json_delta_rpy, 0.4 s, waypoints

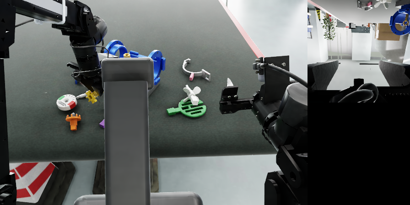R 248 -237 200, 100 4 -6, -4 100 -3, 85. L 398 142 62, 12 -2 -99, 54 84 5, 25. Camera -163 -18 507, 75 -2 -66, -3 -100 -1

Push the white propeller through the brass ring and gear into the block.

{"right": {"position": {"x": 60.0, "y": 87.0, "z": -86.5}, "rotation": {"roll": 2.7, "pitch": 25.1, "yaw": -0.8}, "grip": 0.41}, "left": {"position": {"x": 30.1, "y": -41.2, "z": 62.8}, "rotation": {"roll": 0.7, "pitch": -7.2, "yaw": -26.8}, "grip": 0.00}}
